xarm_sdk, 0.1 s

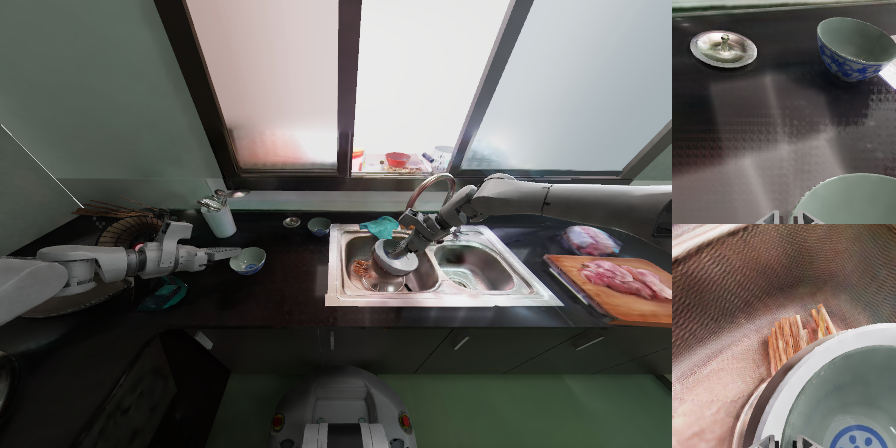R 570 -204 53, 25 40 -88, 85 -53 0, 6. L 506 367 137, 67 -48 -57, -46 -87 20, 4. Base. Camera 54 25 615, 78 0 -62, 0 -100 0
right.set_servo_cartesian([569.7, -204.3, 52.9, 180.0, -28.6, 58.0])
right.set_gripper_position(42)
left.set_servo_cartesian([506.2, 366.9, 136.9, 160.7, -52.9, -12.2])
left.set_gripper_position(31)
base.move(0.0, 0.0, 0.0)

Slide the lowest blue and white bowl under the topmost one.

right.set_servo_cartesian([574.1, -169.0, 94.7, 177.9, -28.2, 58.5])
right.set_gripper_position(0)
left.set_servo_cartesian([506.1, 366.9, 136.8, 160.7, -52.9, -12.2])
left.set_gripper_position(0)
